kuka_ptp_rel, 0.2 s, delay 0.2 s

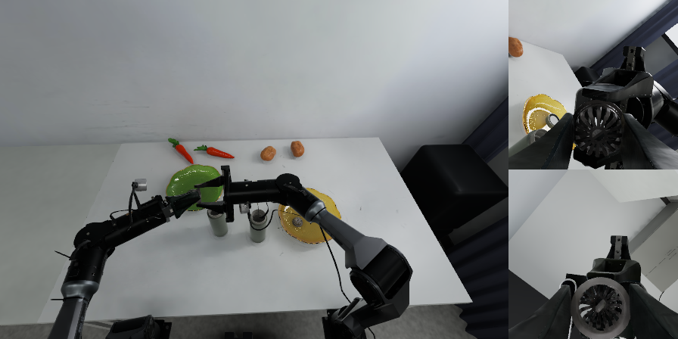R joints 35 93 -79 91 53 36, 260 103 359, 3 100 -9, -71 -5 -70, 41. L joints 9 58 -49 -90 66 46, 253 120 367, 52 -85 -8, -54 -39 75, 32. Camera -69 -17 854, 64 -3 -77, -5 -100 0

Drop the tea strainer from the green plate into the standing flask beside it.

R: PTP_REL {A1 -0.01, A2 0.01, A3 0.04, A4 0.03, A5 0.01, A6 -0.06}
R: GRIP(37.1)
L: PTP_REL {A1 0.00, A2 0.00, A3 0.00, A4 0.00, A5 0.06, A6 -0.03}
L: GRIP(51.7)
